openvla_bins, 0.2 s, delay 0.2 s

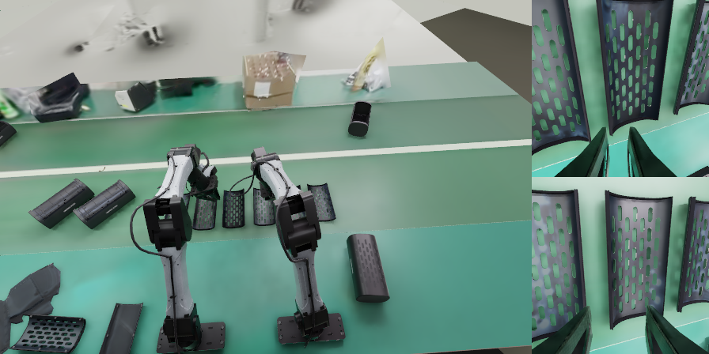R 55 72 967, 31 43 85, 95 -24 -22, 44. L -196 80 963, 38 59 71, 92 -28 -26, 18. Camera 896, -3 -64 -77

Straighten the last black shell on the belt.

128 128 129 128 128 128 116 128 128 128 128 128 128 47
